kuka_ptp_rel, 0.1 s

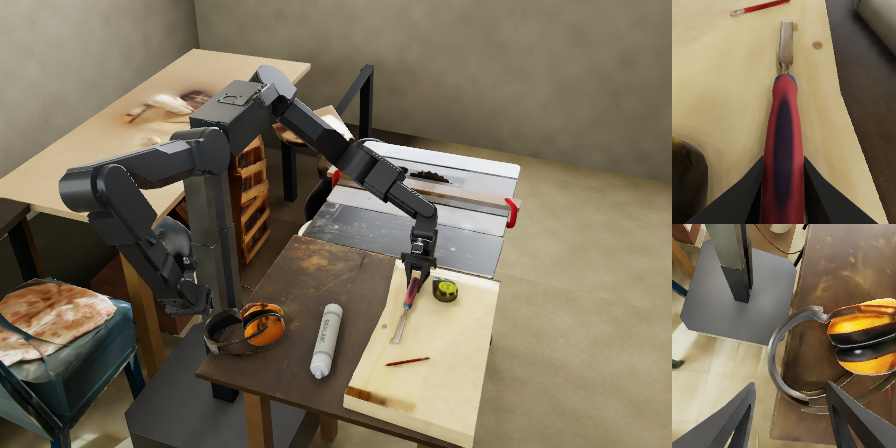R joints -15 106 88 -119 9 7 -21, 72 -381 126, 7 55 -83, 96 19 21, 53. L joints 52 -7 -49 33 8 -63 3, 533 -14 42, 6 -82 -56, -100 -7 0, 26. Camera 832 -1461 1262, -29 77 -56, 94 35 0

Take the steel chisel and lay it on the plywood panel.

R: PTP_REL {A1 -0.10, A2 0.15, A3 -0.29, A4 -0.02, A5 -0.15, A6 0.28, A7 -0.21}
R: GRIP(53.9)
L: GRIP(0.0)
